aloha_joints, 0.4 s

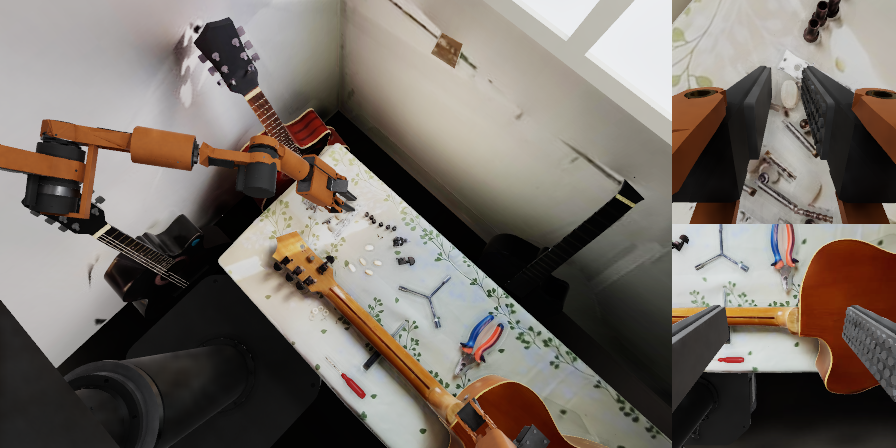R joints 123 -67 -83 -115 29 134 8, 377 -401 311, 24 2 -97, -1 -100 -2, 72. L joints -109 -96 143 -57 -15 44 6, 544 41 22, 30 -39 -87, -80 -60 -1, 19. Camera 318 -137 979, 17 17 -97, 70 -71 0
[-1.901, -1.672, 2.491, -1.003, -0.254, 0.776, 0.100, 0.26, 2.138, -1.169, -1.454, -2.015, 0.509, 2.340, 0.131, 0.99]

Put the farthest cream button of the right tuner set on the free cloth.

[-1.901, -1.673, 2.491, -0.999, -0.255, 0.772, 0.101, 0.17, 2.138, -1.169, -1.454, -2.015, 0.509, 2.340, 0.131, 0.99]
